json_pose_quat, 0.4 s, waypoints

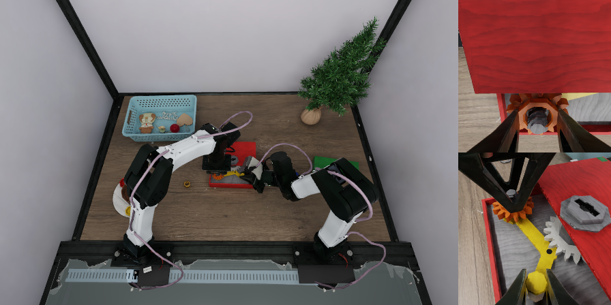R 279 -42 50, 33 82 -47, 93 -37 0, 15. L 289 55 57, 1 0 -100, -5 -100 0, 28. Camera -168 -8 952, 52 2 -85, 0 -100 -2
{"right": {"position": [0.279, -0.042, 0.050], "rotation": [0.290, -0.709, -0.480, -0.428], "gripper": 0.015}, "left": {"position": [0.289, 0.055, 0.057], "rotation": [0.000, 1.000, -0.024, 0.004], "gripper": 0.028}}

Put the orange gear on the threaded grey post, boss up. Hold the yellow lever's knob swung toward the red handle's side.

{"right": {"position": [0.280, -0.043, 0.048], "rotation": [0.290, -0.713, -0.480, -0.420], "gripper": 0.011}, "left": {"position": [0.290, 0.055, 0.051], "rotation": [-0.001, 1.000, -0.026, 0.002], "gripper": 0.026}}
